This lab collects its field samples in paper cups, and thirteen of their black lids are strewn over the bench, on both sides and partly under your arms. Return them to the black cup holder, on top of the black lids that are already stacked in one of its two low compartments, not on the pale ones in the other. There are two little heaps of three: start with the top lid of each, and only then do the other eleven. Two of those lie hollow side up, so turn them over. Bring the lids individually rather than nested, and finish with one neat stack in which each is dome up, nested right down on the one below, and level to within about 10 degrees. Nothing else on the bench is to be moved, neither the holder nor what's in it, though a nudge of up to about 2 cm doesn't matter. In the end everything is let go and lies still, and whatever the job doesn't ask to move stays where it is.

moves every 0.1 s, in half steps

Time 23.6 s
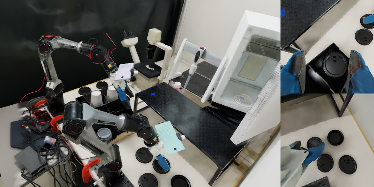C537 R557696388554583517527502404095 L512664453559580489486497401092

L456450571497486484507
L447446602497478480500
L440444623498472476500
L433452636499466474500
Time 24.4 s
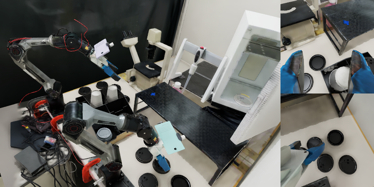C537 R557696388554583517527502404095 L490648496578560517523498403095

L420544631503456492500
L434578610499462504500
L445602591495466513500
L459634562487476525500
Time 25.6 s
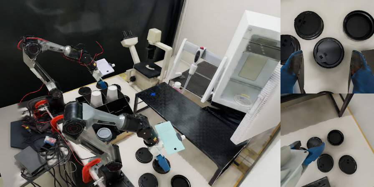C537 R557696388554583517527502404095 L473695517544586525548501412095

L497514490
L496514488
L496514488
L498512489
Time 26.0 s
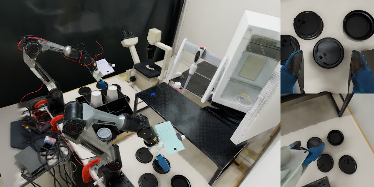C537 R557696388554583517527502404095 L473696516544587524547501412095

L497510490
L496508494
L497504497
hold
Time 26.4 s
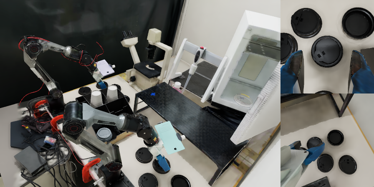C537 R557696388554583517527502404095 L473697515543587523547500412095

hold
hold
L512512508
L526524517499500502500
L526534517498500506500
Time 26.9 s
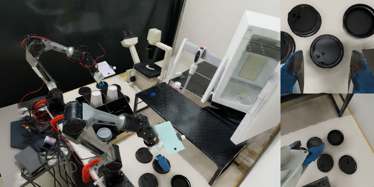C537 R557696388554583517527502404095 L473701516541589522548500412095

L523534514497500508500
L517524512498500506500
L513518511498500506500
L511506510499502502495
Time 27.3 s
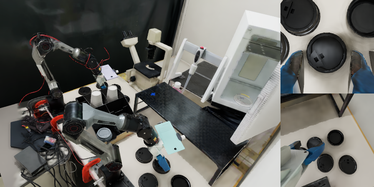C537 R557696388554583517527502404095 L474707516536592519548500412094

L511496510501502498495
L510492508503502497492
L508492507503500499492
L508492507503500499492
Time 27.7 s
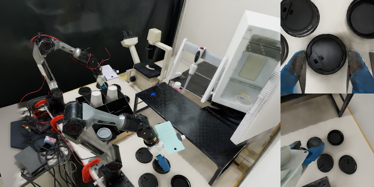C537 R557696388554583517527502404095 L475707516536591519548499412084

L506494508503500499492
L504494506503500499492
L502496505503500499492
L502496505501500498492
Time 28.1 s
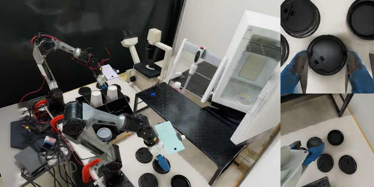C537 R557696388554583517527502404095 L475707517536591519548499412077

L503496503501500498495
L504496501501500498495
L504498501501502498506
hold
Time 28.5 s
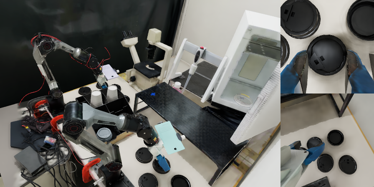C537 R557696388554583517527502404095 L476706517536591519547500412077

hold
hold
hold
hold
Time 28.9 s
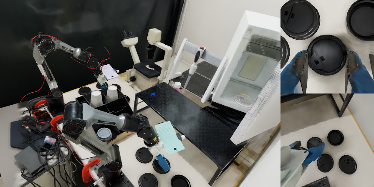C537 R557696388554583517527502404095 L476706517537591519547500412077

L500478500504498495500
L501456503507498487500
L509418512512496477500
L512396519516496472500
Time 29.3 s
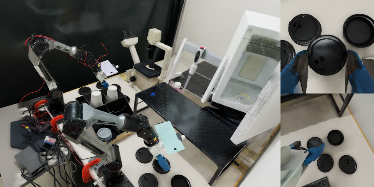C537 R557696388554583517527502404095 L479696519546586524548499412077

L521370514521500465500
L527350507521502463500
L538338484520510462500
L546336461517516464500
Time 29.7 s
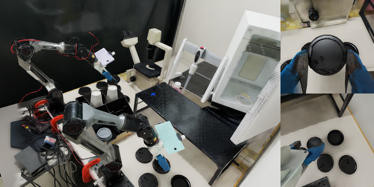C537 R557696388554583517527502404095 L485671519564570532546499411077

L552354425512526470500
L559370400508532477500
L561402373502538488500
L564428361499542496500
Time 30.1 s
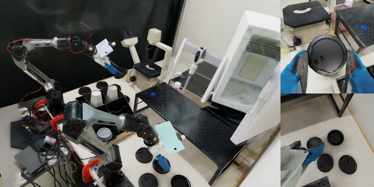C537 R557696388554583517527502404095 L496649502579558521527497404077

L560464347497544508500
L558494340497544516500
L548528334498544525500
L541550336499542527500
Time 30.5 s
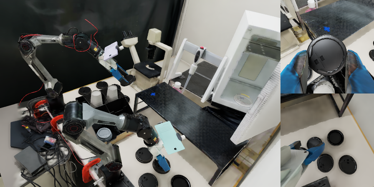C537 R557696388554583517527502404095 L507647475577563499501496400077

L527578344503538533500
L518598354506534538500
L504620381509526541500
L495634405511522542500
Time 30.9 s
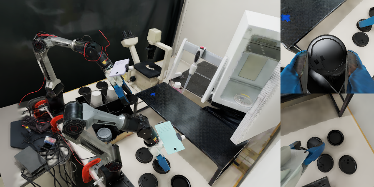C537 R557696388554583517527502404095 L510663451562577486482496402077

L488624443513514536500
L485608469512508532500
L484580490509502522500
L487562502509500518500
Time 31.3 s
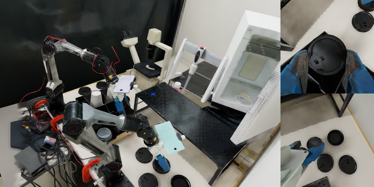C537 R557696388554583517527502404095 L509679445548587487478498403076

L489538507507500511500
L490524505506500508500
L490514505504500506500
L490510505
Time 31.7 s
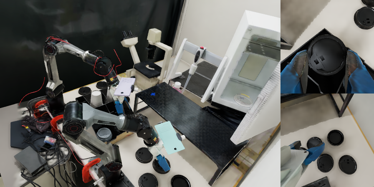C537 R557696388554583517527502404095 L508682445546588488478498403076

L492508506
L492508506
L492506504
L495504502
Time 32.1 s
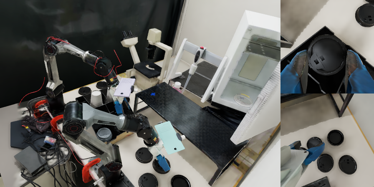C537 R557696388554583517527502404095 L507683445544589489478499403076

hold
hold
hold
R500518500497500508500 L499506497
R500534500495502515500 L497514497501502503500
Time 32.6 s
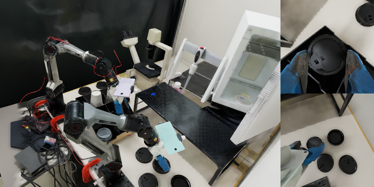C537 R557698388551584516527502404095 L507683445544589489478499403076

R500540500495502520500 L497518497
R503538499493500519500 L498522499501500504500
R501530498495500515500 L498522499
R501524498496500511500 L498522499501500504500
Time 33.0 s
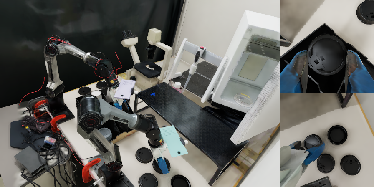C537 R556705388541590514526503403095 L507686445542590490477500403076

R501514498497498508495 L501520498
R501506496497498503495 L501520498501500504500
R501502498498498499492 L501514498
R499502497498498499492 L503508499
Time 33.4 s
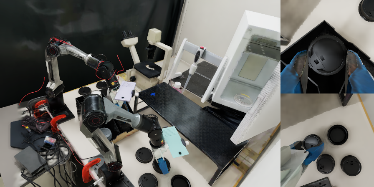C537 R557706388540591513526503403087 L507688445540591490477500403076

R499502497500500500492 L501504498
R497502497499500502492
R496502499499500502492 L501504498
R496502499497500501492 L501502498
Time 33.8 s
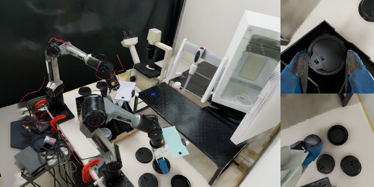C537 R557706388540591513526503404075 L507688445540591490477500403076

R496502499499500502492
R497502497499500502492
R496502499500500500492
R498502499500500500492
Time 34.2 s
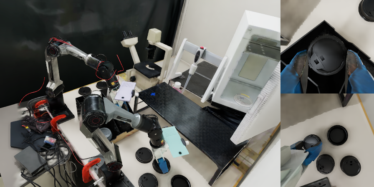C537 R557706388540591513526502404071 L507688445540591491477500403076

R498502499499500502495
R496502499499500502506
L502502501500500500520
L502502501500500500520
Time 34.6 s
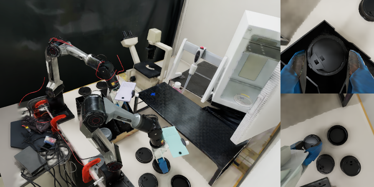C537 R557706388540591513526502404071 L507689445540591491477500403089

L501500498500500500512
L501496498
L503494499
L502496501
L502496501
R497482501503500491500 L501474498498500493500
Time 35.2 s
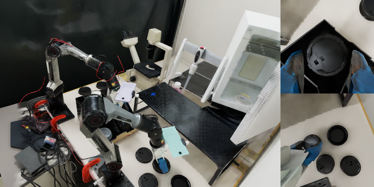C537 R557705388540591513526502404071 L507689445540591491477500403095

R499464502505500480500 L501452498496500488500
R490432516510492465500 L507418509493498478500
R485410531513486456500 L512398519492496474500
R458402564516468459500 L515390548491488471500
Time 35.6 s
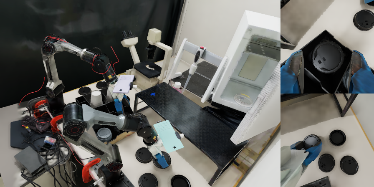C537 R555695391554582520532502405071 L508676446550586488479499402095

R436404592519454464500 L518392576492482470500
R408418612516438478500 L515408613495476473500
R389430622512430489500 L511428637498472476500
R378444623504426501500 L500460657501466485500
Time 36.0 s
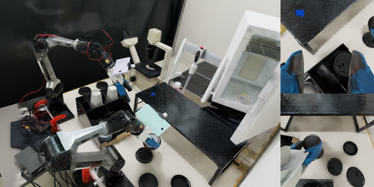C537 R539683409550574545564503424071 L511661465564577494494498400095

R375448621500424506500 L493482665503464491500
R379458610494428506500 L484504666503464497500
R381470602491430507500 L478518666504464499500
R399480583492444506500 L467534660503464503500
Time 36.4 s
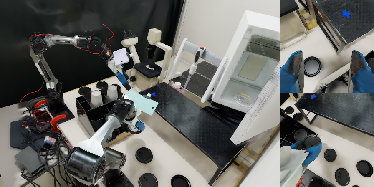C537 R519678426524578557590504456071 L509662494565576510516499401095

R417486566492456504500 L460546657502464507500
R449490543497474501500 L451558652500464511500
R474490525502488501500 L445570646497466514500
R493490513 L438588635494468517500
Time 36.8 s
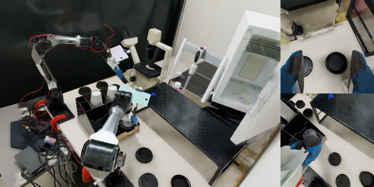C537 R510678432514581557596504471071 L500670519557579523537501407095

R500488511 L434600627493468521500
R500488511 L437612607489472524500
R500488511 L440618591485476524500
R501490509 L453610562486484523500
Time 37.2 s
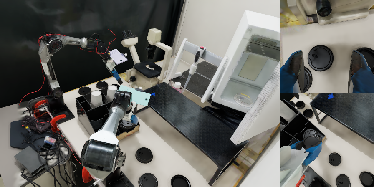C537 R510677432514581557595504471071 L490688537542587526552500414095

R502492507 L467598539486488521500
R502494507 L485560518492494512500
R502494507 L495528509496498505500
R502494505 L500504506
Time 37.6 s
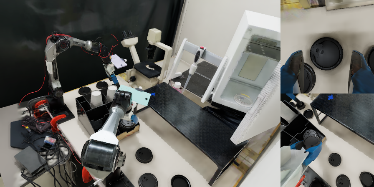C537 R510677432514580558595504471071 L486698540534591522554500416095

R501496504 L502496507
L502498505
L501498504
hold
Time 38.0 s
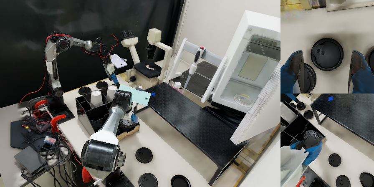C537 R510677433514580558596504471071 L486698540535591523555500416095

hold
hold
hold
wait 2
R495496520496496501500 L501510498501500496500
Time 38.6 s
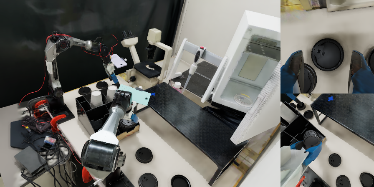C537 R510676433514580558596504471071 L487698541535591523554500416095

R491492539493494502500 L501518498505500491500
R481502561487488502500 L499534497503500497500
R474516569482486502500 L495540496499500502500
R477532553480488503500 L497536497496500505500
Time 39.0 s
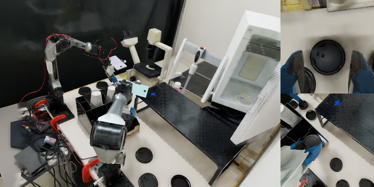C537 R507677443510584553597503477071 L487702541537590524555500416095

R481540536480492503500 L495536496495500507500
R490536516484496503500 L494526494496500505495
R492532504487498502500 L496514494497500503495
R494528498489498502500 L497506497499500502492
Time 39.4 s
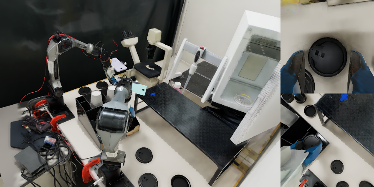C537 R506683446508589545598502479071 L487705541535591523555500416090

R497524497491498501500 L498504495499500502492
R497522497491500501500 L497504497499500502492
R497522497491500501500 L497504497499500502492
R499516497493500502500 L496502499499500502492
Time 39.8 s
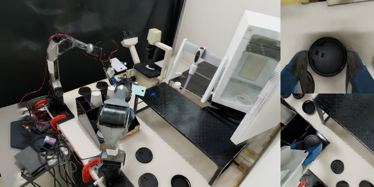C537 R506686446507591542598502479071 L487705541535591523555500416079

R499508497 L496502499500500500492
R499504496 L498502499500500500492
R498506495 L497502497500500500492
R498506493 L499502497500500500492
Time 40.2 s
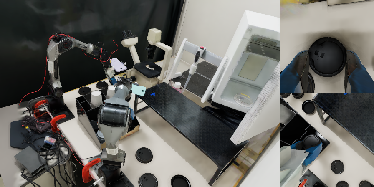C537 R506686447507591541598502479071 L487706541535591523555500416073

R498506495 L498502499500500500495
R498504495 L498502499500500500495
R498504495 L498502499500500500506
R498504495
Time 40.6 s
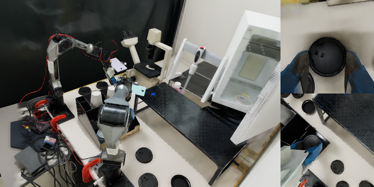C537 R506686447507591541598502479071 L487706541535591523555500416073

R498504495
R499504496
R499504496
R499502496
R499502496
R499502496
R499502496
R499502496
R499502496
R499502496
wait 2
R501502498500500500526
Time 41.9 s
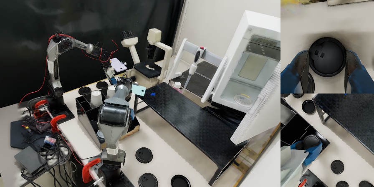C537 R506686446507591541598502479076 L487706541535591523555500416073

R501502498500500500526
R500500500500500500515
R502498505
R502498505
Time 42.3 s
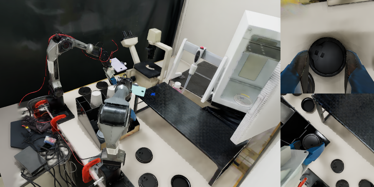C537 R505687445507592539598502479095 L487706541535591523555500416073

R502498505
R501498504
R500476506511500500500 L499478497503500497500
R500454506520500498500 L499458496507500492500
R514432490529504495500 L514424486511506487500
R528420476535510496500 L533394478516510480500
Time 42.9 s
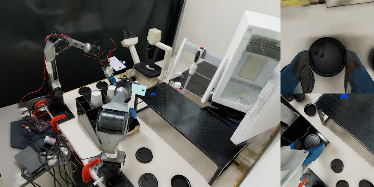C537 R506680444508588547597503478095 L486700539539589524554500416073

R553430445539522492500 L559370453517518476500
R573444420541532491500 L574360435517522474500
R588480395536542487500 L582360412515526476500
R593508380531550483500 L585362403512528477500
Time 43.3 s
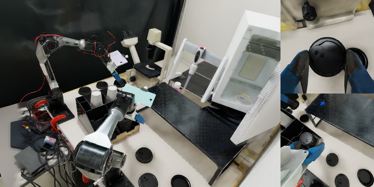C537 R519674429524576560591504459095 L497682526552582524543500410073

R589542379520556484500 L579372390510530478500
R585564379514560486500 L574380380507532481500
R570584391496558499500 L562392367503532484500
R563596399483556511500 L554400358503532486500
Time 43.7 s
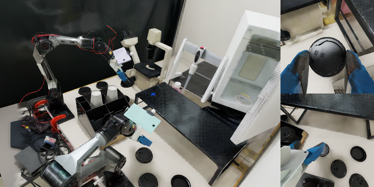C537 R530687409545574550573502431095 L508666504562577514525498403073

R543578430478540522500 L540416349501534490500
R527560459478524526500 L532428344501534492500
R515530488488508517500 L514448340499536496500
R514504503496502505500 L505466336500536500500
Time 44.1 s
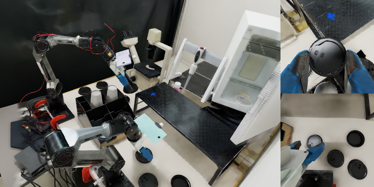C537 R533698400540585533562502421095 L512659477564577500504497400073

R516488510 L488494347501536504500
R514486509 L479512361501534509500
R514486509 L475526396503528510500
R512488508 L475530421505522510500
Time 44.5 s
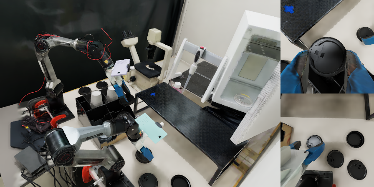C537 R534698400540585533562501421095 L508663455558581489485496401073

R510490508 L487516457504512506500
R507494505 L498504482
R504498501 L505494498
L508490503
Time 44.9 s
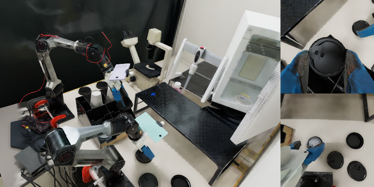C537 R535697401541584534562502421095 L506665451555583487482497402073

L509488503
L508488501
L507490498
L505492498
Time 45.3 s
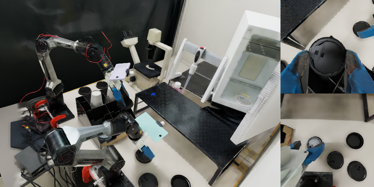C537 R535697401541584534562502421095 L506665451556582488482498402073

L503494499
L503496499
hold
hold
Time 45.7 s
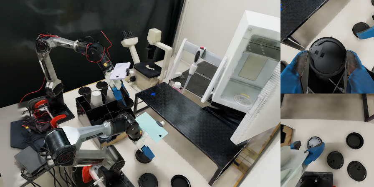C537 R535697401541584534562502421095 L507664451556582488482498402073

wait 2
R498516499495500507500 L507510487499502502500
R498534499492500512500 L514518473501506503500
R500538500491500514500 L513540462503508510500
R501534503492500512500 L512556460504508512500
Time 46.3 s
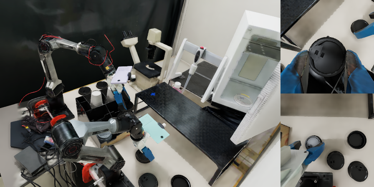C537 R535701401536588530561502421095 L508668447552584487479498402073

R497528501492498510500 L506564477505506515500
R496524501492498510500 L498564493505502515500
R497514501495500507495 L499550502504500512500
R499506502499500502495 L499540504503500510500
